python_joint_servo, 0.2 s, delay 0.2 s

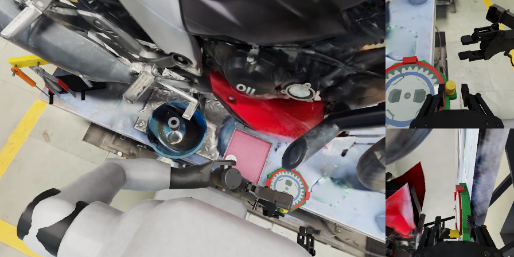R joints -48 17 12 -70 90 22 68, 170 -348 40, 98 19 0, 0 0 -100, 42. L joints -19 10 73 -86 -10 19 -25, 204 -251 56, -4 -87 -50, -100 4 1, 27. Camera 106 39 904, 28 12 -95, 38 -92 0
right.servo_j([-0.835, 0.292, 0.213, -1.222, 1.577, 0.382, 1.191])
right.gripper.move(0.042)
left.servo_j([-0.328, 0.176, 1.267, -1.501, -0.174, 0.339, -0.440])
left.gripper.move(0.027)

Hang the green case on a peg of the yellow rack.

right.gripper.move(0.043)
left.servo_j([-0.328, 0.205, 1.257, -1.553, -0.181, 0.360, -0.444])
left.gripper.move(0.028)
